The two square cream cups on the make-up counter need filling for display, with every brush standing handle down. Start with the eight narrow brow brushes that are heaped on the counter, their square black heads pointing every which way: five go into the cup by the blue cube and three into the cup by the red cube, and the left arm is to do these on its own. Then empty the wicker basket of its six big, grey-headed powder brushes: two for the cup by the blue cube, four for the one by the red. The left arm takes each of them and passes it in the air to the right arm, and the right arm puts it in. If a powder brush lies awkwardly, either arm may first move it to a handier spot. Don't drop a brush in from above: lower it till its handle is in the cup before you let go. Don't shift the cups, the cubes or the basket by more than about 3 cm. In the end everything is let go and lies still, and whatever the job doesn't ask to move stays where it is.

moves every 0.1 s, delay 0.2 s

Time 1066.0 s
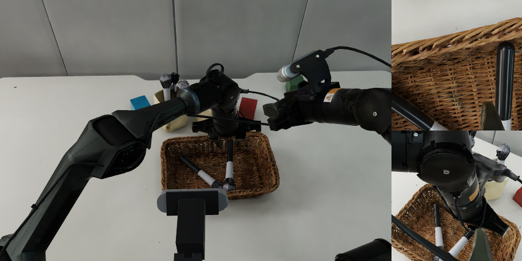C549 R536629375453560565581500558050 L519684400511598519599490490040

L506532507
L506529508
L505522507
L504517507
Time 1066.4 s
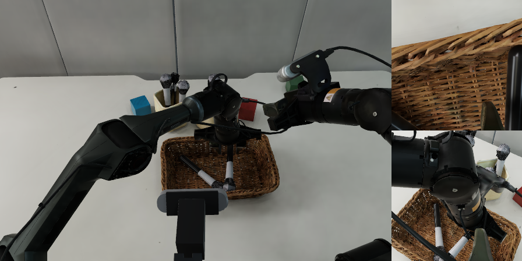C549 R536629375453560565581500558050 L520693400510598517599492490040

L503510506
L502506506
L501503505
L501502505
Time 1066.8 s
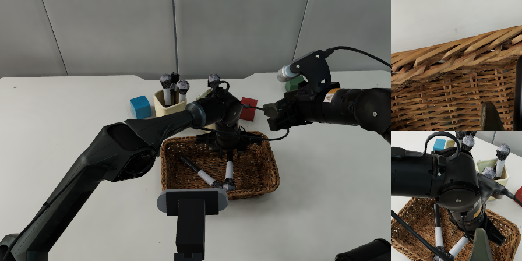C549 R536629375453560565581500558050 L521698401510598517599492490040

L500502505
L500502505
L500502504500499499461
L500502502500499500461
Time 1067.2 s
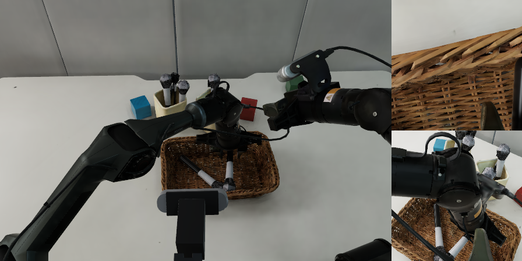C549 R536629375453560565581500558050 L521698401511598518599491490040

L500501501500500500476
L499500501499500500484
L499501500499500500484
L499501500499500500484
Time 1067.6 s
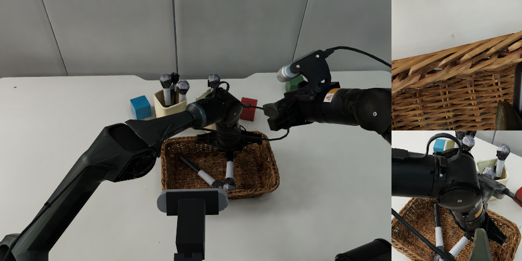C549 R536629375453560565581500558050 L521699402511598518599491490017

L498494499
L498488499500500500490
L499475499502500498490
L500462499504500495490
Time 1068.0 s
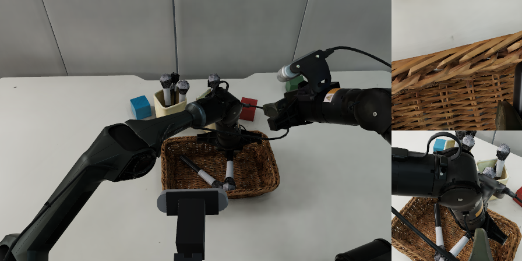C549 R536629375453560565581500558050 L521698402511598518599490490017

L500452499506500493490
L501448500508500491490
L502463500506500493490
L502479500504500496490
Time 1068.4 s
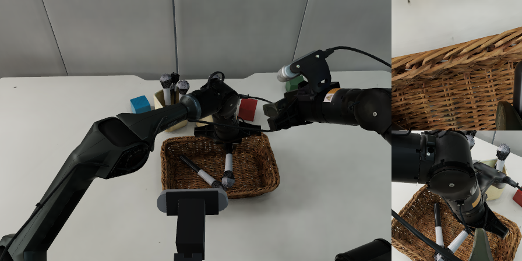C549 R536629375453560565581500558050 L520689402515597521599487490017

L502491499
L501496498
L501496498
L502496498
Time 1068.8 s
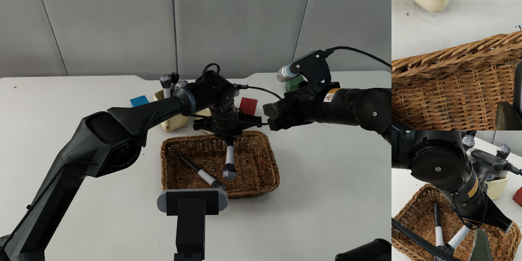C549 R536629375453560565581500558050 L521682403519595525598483489017

L502495499
L502495499
L502497499
L502499499
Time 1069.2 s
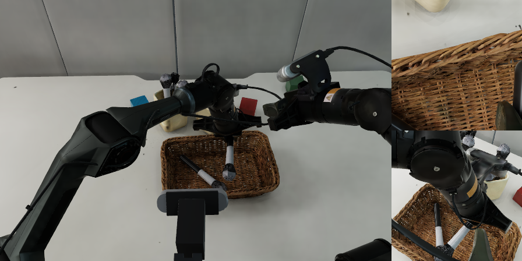C549 R536629375453560565581500558050 L521682403519595525598483489017

hold
hold
hold
hold
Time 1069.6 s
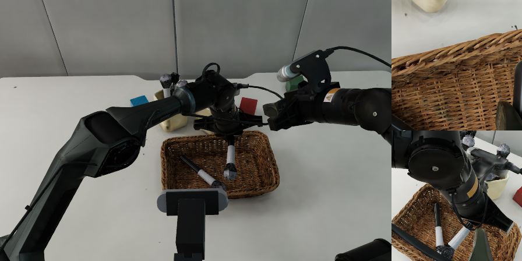C549 R536629375453560565581500558050 L521681402520595525598483489017

L499498501498497498490
L499496502495495496490
L498492504492490493490
L497488506488487491490
L494487508485484489490
L493487507484483489490
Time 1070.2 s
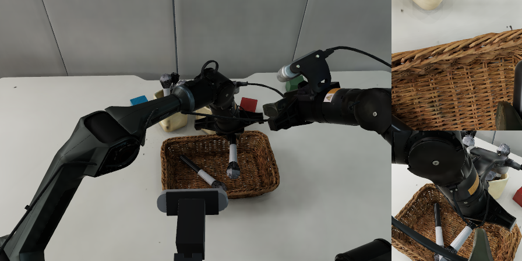C549 R536629375453560565581500558050 L522679403523595523597478494017

L494489506483483488490
L495490505482483488490
L496490505482483488490
L496490505482484488490
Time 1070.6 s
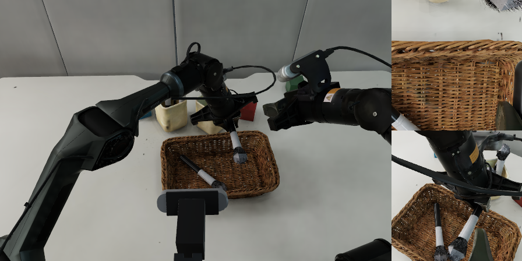C549 R536629375453560565581500558050 L520673406532594515593466517017

L496489505482484487490
L496488505482484487490
L497488505482484487490
L497487506482484487490
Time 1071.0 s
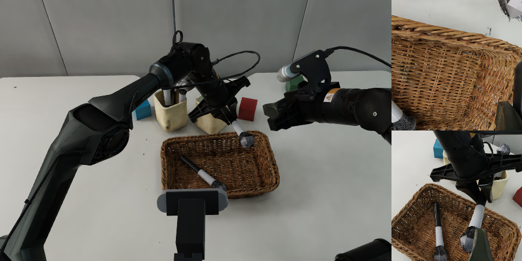C549 R536629375453560565581500558050 L519669408542590507582459539017

L497487506482485486490
L497486506482485486490
R499501503503501501500 L496485506482486486490
R497501507506503503500 L496484506482486486490
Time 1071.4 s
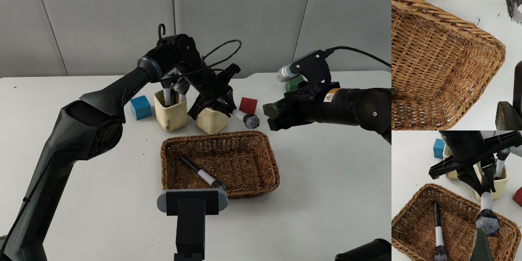C549 R536629375453560565581500558050 L518665411554584501567456560017

R495502514511505506500 L496484505483486485490
R493503518515507508500 L497484504482486485490
R492503523518507510500 L497482506483485484490
R490502525520507512500 L497479508484485483490
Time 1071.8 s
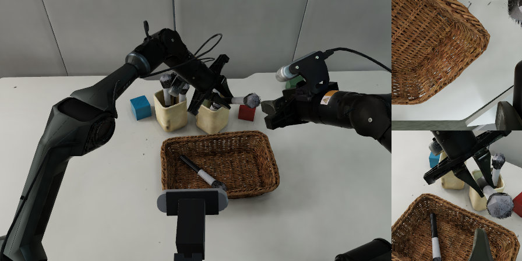C549 R535629379454554570583500555050 L517661413566575497549460577017

R488503527521506514500 L497478509484485483490
R487504528521505515500 L497478510484485483490
R487504528519503517500 L497478510485486483490
R485503526519500517500 L497478510485487483490
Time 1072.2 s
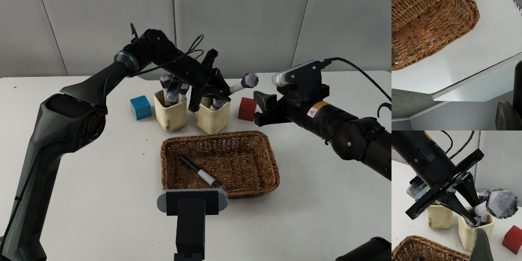C549 R533630388455532584588500547050 L517656414577563497530468590017

R484500526518498518500 L497481509488489485490
R486500527518498519500 L497483508489491487490
R485499528515496519500 L497488505493494491490
R484499527513495518500 L498491504496496495490
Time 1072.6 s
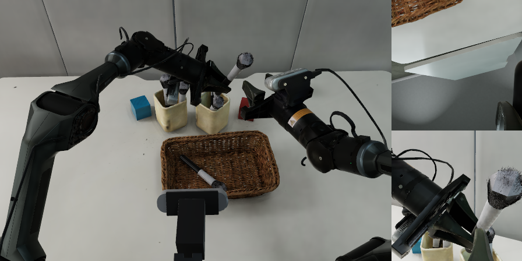C549 R528632399454507589589507545050 L516651417586551500512479597017

R488497518509495513500 L498494503498498497490
R488493516506496507500 L498495502
R488492515503498503500 L498495501
R487493515 L498495501
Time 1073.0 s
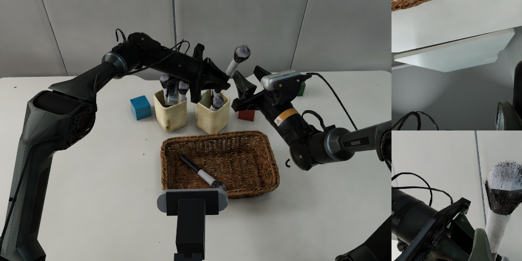C549 R523633408452489587586516549050 L516650418588547502508482598017

R488496513 L499496501
R490500509 L499498501
R491501507
R491501506
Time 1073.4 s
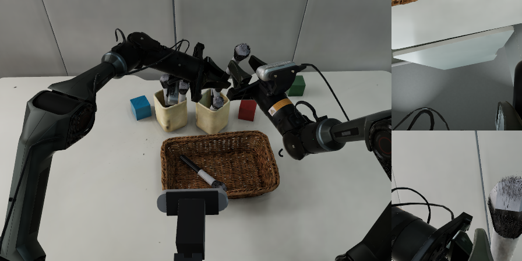C549 R521630414452485587585516550050 L516649418589546502507483598017

R491501506
R491501506
R491501505
R492502504
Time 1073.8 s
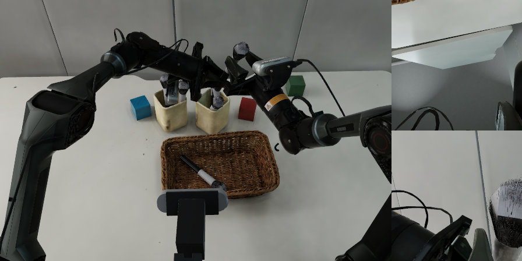C549 R519630417452486587585516550050 L515649418589545502506483598017

R493502501
R494502499
R495502498
R495502498
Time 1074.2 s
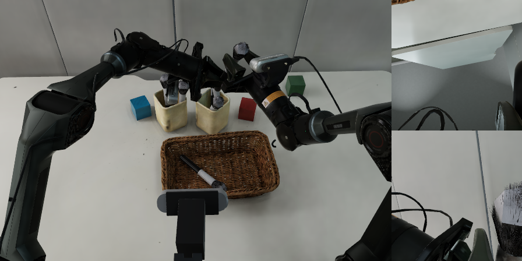C549 R518630419452486587585517550050 L515649418589545502506483598017

R495502498
R496502498
R498501499500499500460
R499500500500499500460
R499500500500499500464
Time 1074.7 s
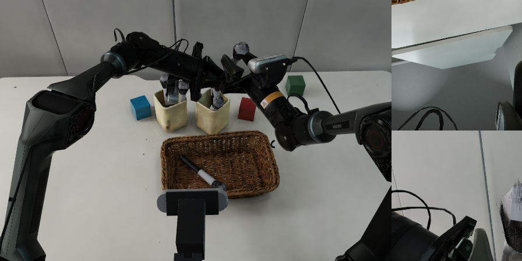C549 R517630418452486586585517550043 L515649418589545502506483598017

R501500501500500501482
R502500501500500501483
R501500501500500500483
R502500501
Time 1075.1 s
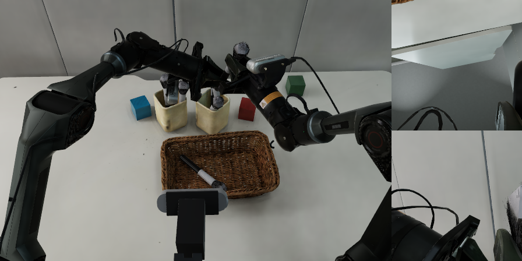C549 R516630418451486586584517551018 L515649418589545503506483598017

R502500500
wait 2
L500500499500500500524
L500500499500500500524
L499500499500500500519
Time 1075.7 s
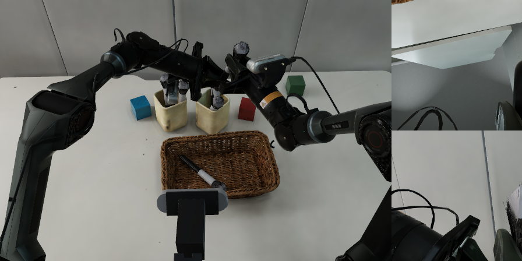C549 R517630418451486586584517551018 L515649418589545503506483598019

R498500499
R498500499 L489495499
R498500499 L480491498
R498500499 L467490494501502504500
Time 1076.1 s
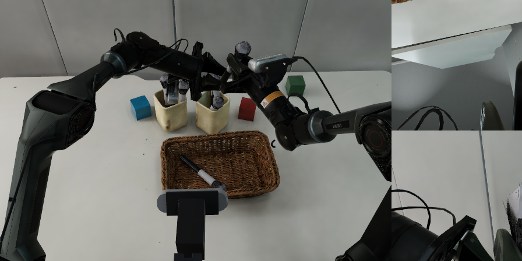C549 R517630418451486586585517551018 L515649418589545503506483598040

R498500499 L460492491502504507500
R498500504498497501490 L467507485504507513500
R498500509496494502490 L475522482505510519500
R497500519492489502490 L483534480505512523500
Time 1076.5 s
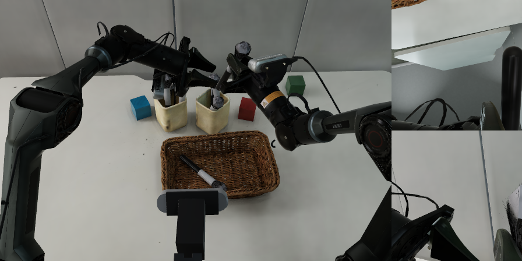C549 R517630418451486586585517551018 L506645418588548502507482598040

R498498528489486502490 L488538478505512524500
R497499535486486498490 L491537477506512524500
R496500538483486495490 L491535477506512523500
R495503538484489490490 L490535478506512523500
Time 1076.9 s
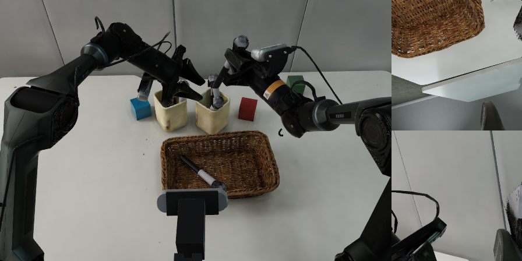C549 R516630424441492581578523559018 L499654413575566497523479595040

R495505536485493488490 L489535478506512524500
R499508531488498488490 L489536479506512524500
R504508528491501489490 L488535479506512524500
R506511519495503493490 L488535480506511524500
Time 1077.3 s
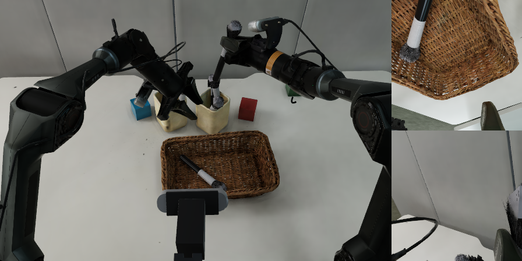C549 R513631435432511572572527564018 L496664406556582493540480589040

R507514512498503496490 L488534481506511524500
R505515507 L488533482506511523500
R505515505 L488532484507510523500
R504518503 L489530487506509520500
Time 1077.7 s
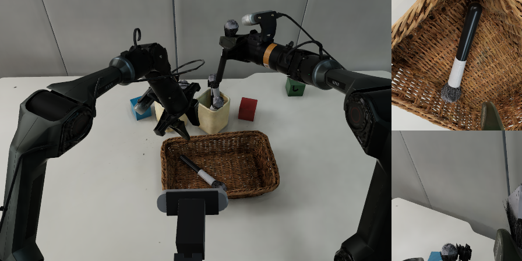C549 R514636440433521571574525562018 L493674399533594491557488581040

R504521502 L491527489506507518500
R503525502 L494520494504505512500
R503528502 L496514497502502507500
R503530502 L497509500501501503500
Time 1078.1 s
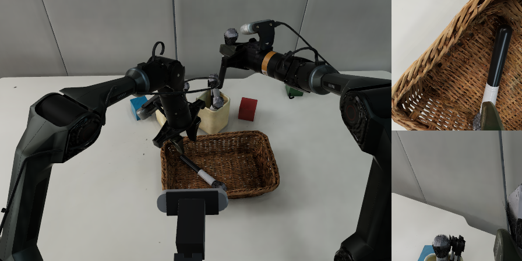C549 R514643441434522572575524561018 L490681394513599494567496575040

R503531502 L498507501
R503531502 L498507500
R503531502 L498507500
R503530502 L499506500
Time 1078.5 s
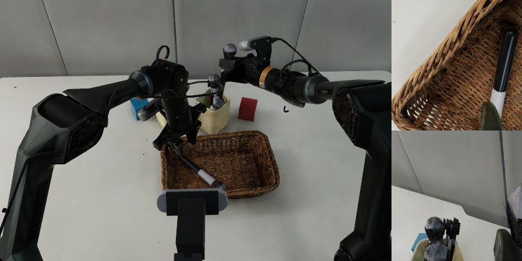C549 R514654441434523572575525561018 L490682394510599495568497574040

R503529502503501501490 L500504500
R503518502503501502490 L500502500
R503515502
R503513502
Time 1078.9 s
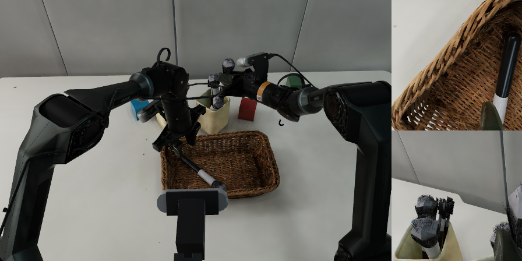C549 R514666441434523572575525561018 L489684394509599495568498573040

R503514502
R503511502
R504509502
R504506502
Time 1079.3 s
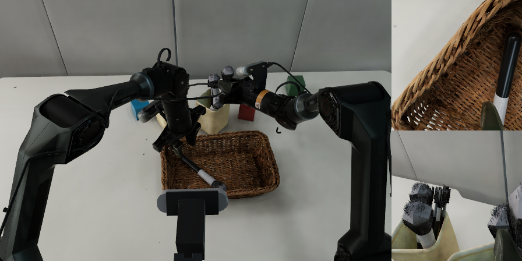C549 R514672441434522572575525562018 L489684394509599495568498573040

R504506502
R504506501
R503506501
R503506502
